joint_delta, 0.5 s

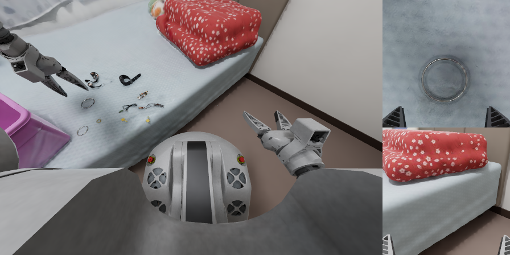R joints -148 6 8 -168 6 0 7, 287 -258 120, 94 0 -34, 0 -100 1, 119. L joints -70 23 -137 -51 20 -55 45, 464 630 77, 10 5 -99, -42 91 1, 90. Base. Head 0 62. Camera 36 25 482, 46 0 -89, 0 -100 0

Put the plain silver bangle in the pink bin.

L514508498523504494509501 B500500500
